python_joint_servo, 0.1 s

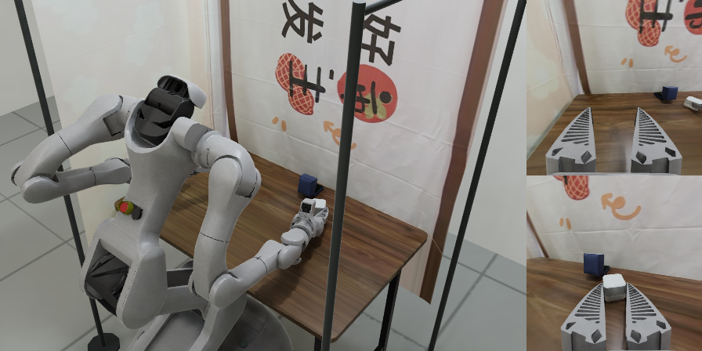R joints -87 -4 2 -120 -1 -7 21, 484 -145 33, 90 33 -27, 34 -94 0, 49. L joints 124 14 -11 -153 -16 11 5, 353 256 129, 93 -5 -37, -6 -100 -1, 99. Camera -836 -997 1244, 63 53 -56, 64 -77 0
right.servo_j([-1.522, -0.068, 0.042, -2.089, -0.014, -0.128, 0.358])
right.gripper.move(0.049)
left.servo_j([2.158, 0.241, -0.190, -2.679, -0.279, 0.200, 0.083])
left.gripper.move(0.099)

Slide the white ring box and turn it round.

right.servo_j([-1.497, -0.158, 0.065, -2.069, 0.037, -0.127, 0.500])
right.gripper.move(0.043)
left.gripper.move(0.101)
